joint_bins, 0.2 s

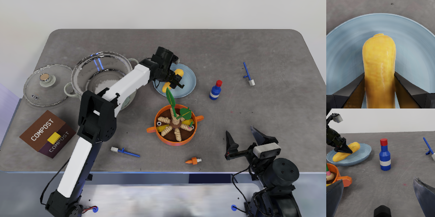R joints 4 0 1 -10 -10 5, 233 -256 130, 95 23 -21, 21 -97 -12, 88. L joints -32 146 129 -35 6 10, 528 -50 34, 43 -42 -80, -70 -72 0, 34. Camera -3 3 739, 47 0 -88, -2 -100 0

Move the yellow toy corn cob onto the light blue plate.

128 128 128 128 128 128 255 128 128 129 128 128 128 0
